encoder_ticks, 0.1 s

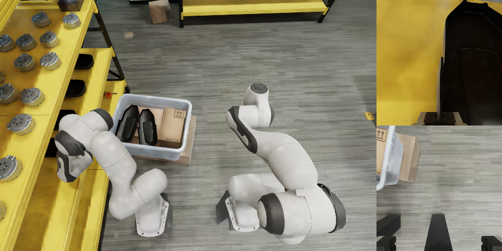R joints -1 -39 1 -159 -1 120 46, 325 -253 315, -1 -1 -100, -1 -100 2, 78. L joints 34 40 23 -132 -5 199 9, 287 768 60, 10 53 -84, 99 -3 10, 4. Camera -196 50 1261, 49 -2 -87, -5 -100 -1
2039,1604,2055,235,2042,3411,2567,78,2439,2501,2311,545,1993,4308,2147,4

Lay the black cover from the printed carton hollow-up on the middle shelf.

2039,1604,2055,235,2042,3411,2567,78,2463,2524,2296,563,1998,4319,2141,0
